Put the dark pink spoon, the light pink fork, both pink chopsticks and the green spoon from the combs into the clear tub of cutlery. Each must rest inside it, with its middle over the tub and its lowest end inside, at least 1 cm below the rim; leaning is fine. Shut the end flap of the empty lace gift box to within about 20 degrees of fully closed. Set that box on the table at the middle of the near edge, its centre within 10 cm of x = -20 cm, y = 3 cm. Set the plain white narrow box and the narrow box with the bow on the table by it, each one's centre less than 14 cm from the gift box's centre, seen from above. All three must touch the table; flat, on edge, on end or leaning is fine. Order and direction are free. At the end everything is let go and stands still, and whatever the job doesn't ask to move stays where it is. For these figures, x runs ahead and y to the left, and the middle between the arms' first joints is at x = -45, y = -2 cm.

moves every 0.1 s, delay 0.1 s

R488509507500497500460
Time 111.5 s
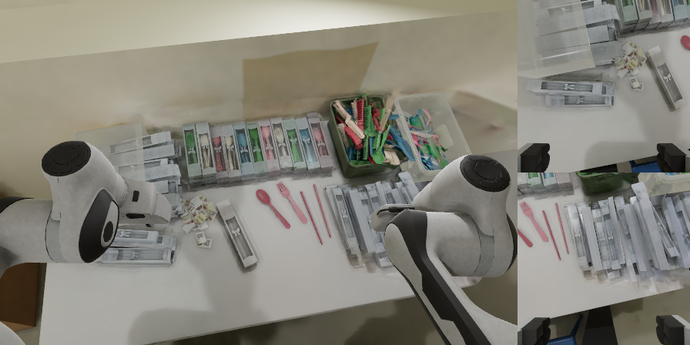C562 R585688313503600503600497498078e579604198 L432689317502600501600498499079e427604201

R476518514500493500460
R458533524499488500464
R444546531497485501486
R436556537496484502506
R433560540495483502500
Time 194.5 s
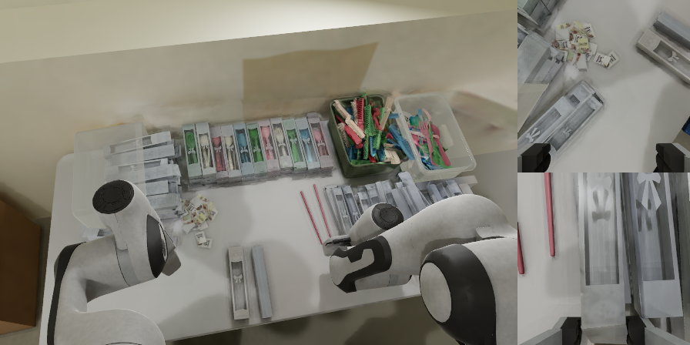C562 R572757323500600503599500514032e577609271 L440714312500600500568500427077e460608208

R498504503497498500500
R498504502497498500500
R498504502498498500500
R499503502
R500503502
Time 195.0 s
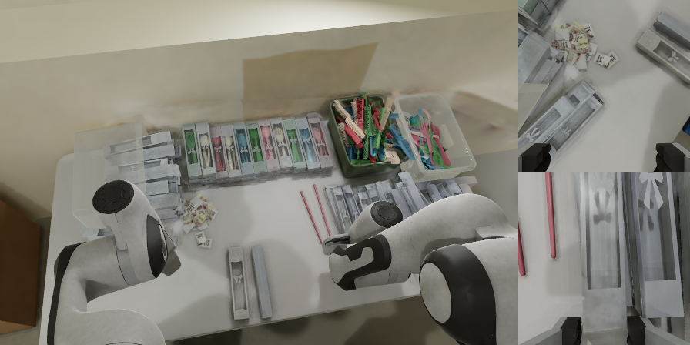C562 R572757323500600501599500515032e577609271 L440714312500600500568500427077e460608208

R500504501
R500504501
R500504500
R500503500
hold
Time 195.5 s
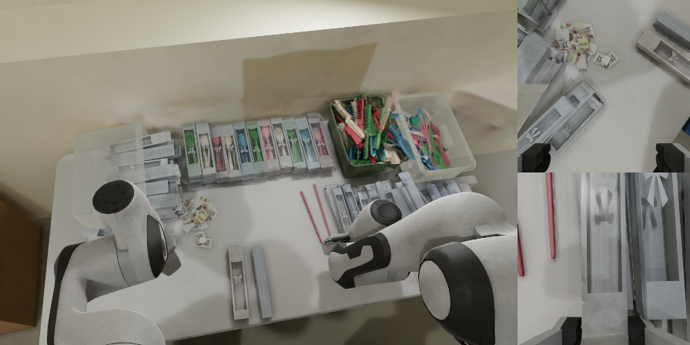C562 R572758323500600500599500516032e577610271 L440714312500600500568500427077e460608208

hold
hold
hold
hold
hold
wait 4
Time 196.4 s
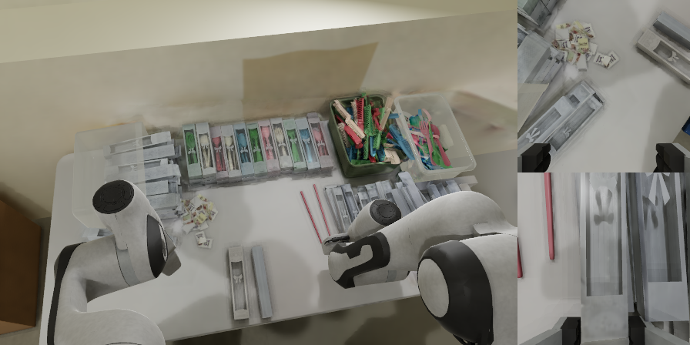C562 R572758323500600501599500516032e577610272 L440714312500600500568500427077e460608208

hold
R500499499500500500495
R500499499500500500495
R500499499500500500495
R500499499500500500495
R500499499500500500495
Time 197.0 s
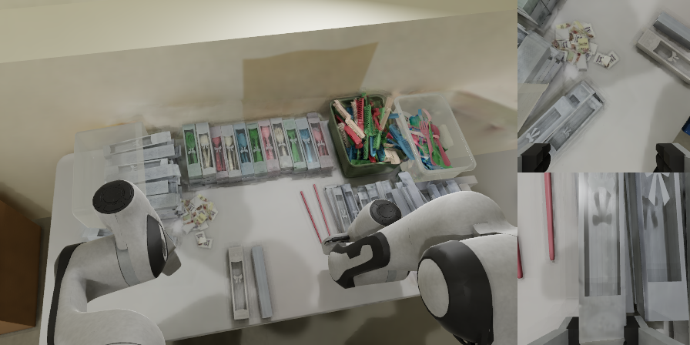C562 R572758323500600501599500516022e577610272 L440714312500600500568500427077e460608208

R500499499500500500495
R500499499500500500495
R500499499500500500495
R500499499500500500509
hold
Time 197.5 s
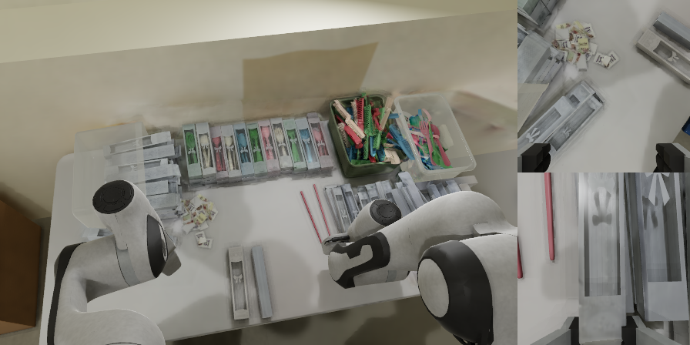C562 R572758323500600501599500516022e577610272 L440714312500600500568500427077e460608208

hold
hold
R499486498
R498473497
R487467488
R477465479
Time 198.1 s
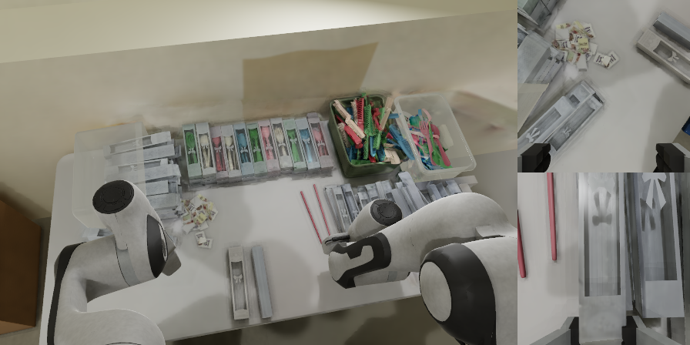C562 R571755323500600501599500517022e577608268 L440714312500600500568500427077e460608208

R461474465
R449484455
R441493448499503500500
R439498446499503499500
R440500448
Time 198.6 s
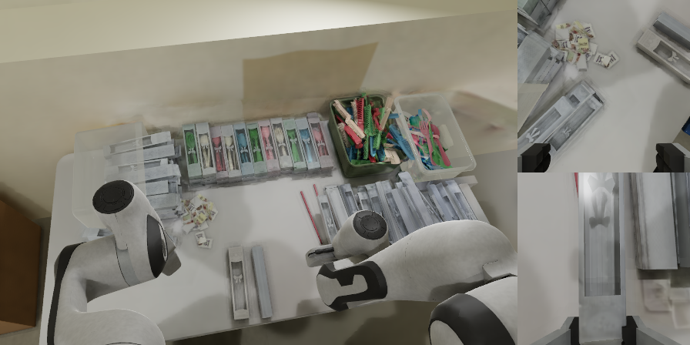C562 R554750309500600500599500517022e573603257 L440714312500600500568500427077e460608208

R441500450
R442500452
R442500452
R446504456
R450509460501502500500
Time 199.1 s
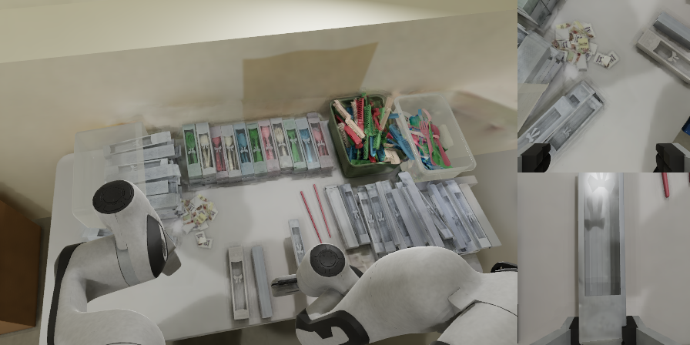C562 R532751291500600500599500516022e565603253 L440714312500600500568500427077e460608208

R464521471
R476534482
R489538493
R495538501
R496531505
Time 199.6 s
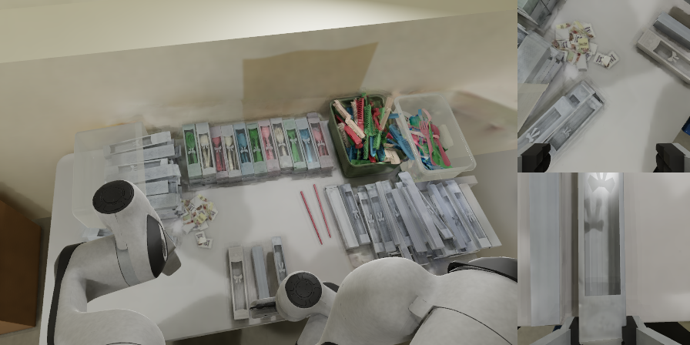C562 R523757282499600501599501515022e557605254 L440714312500600500568500427077e460608208

R494524506
R493518506
R493513505
R494510504
R494508503
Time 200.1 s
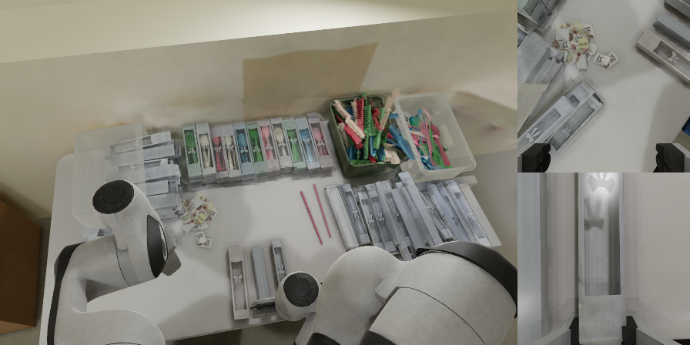C562 R523761283500600500599500515022e551609259 L440714312500600500568500427077e460608208

R494508503500501500518
R494508503500501500518
R494508503500501500511
R496508503
R497506503
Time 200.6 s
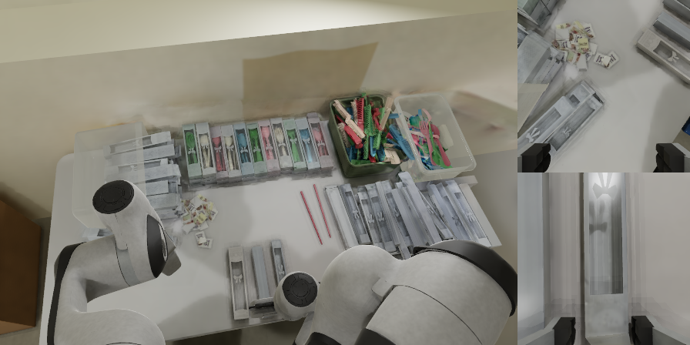C562 R522762283499600500599500514041e551610260 L440714312500600500568500427077e460608208

R498504501
hold
hold
R500497500
R501497500
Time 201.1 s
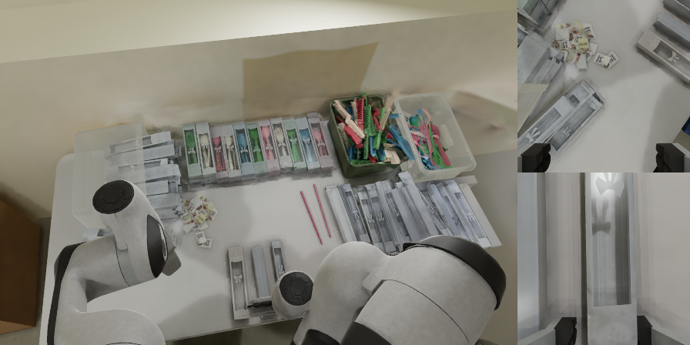C562 R522764284500600500599500514040e549612262 L440714312500600500568500427077e460608208

R501497500
R501497500
R501497500
R501497500
R501497500
R501497500
R501497500
R501497500
R501498499
R502498499
R502499498
R502499498
R502500499
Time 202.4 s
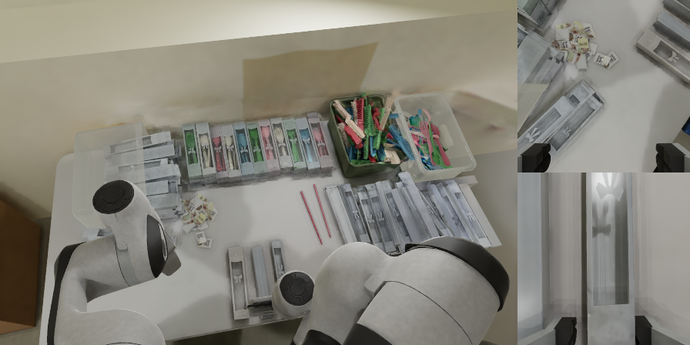C562 R522763284500600501599500514040e549611261 L440714312500600500568500427077e460608208

hold
hold
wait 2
R501483502
R501466503
R508457523500498500500
